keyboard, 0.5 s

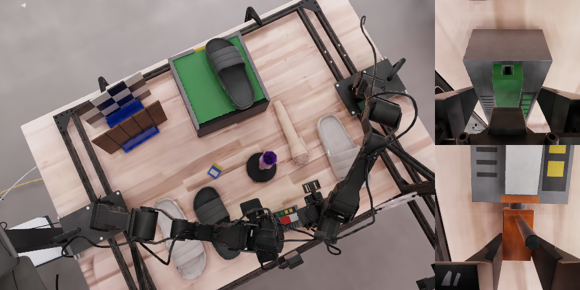R 312 1358 33, -17 98 -7, -33 1 94, 26. L 168 1348 -15, 46 87 15, -32 0 95, 70. Camera 1386, 1 98 18, 100 -1 0

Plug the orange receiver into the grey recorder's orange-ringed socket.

R> a5 s2 x26 L> s1 x15
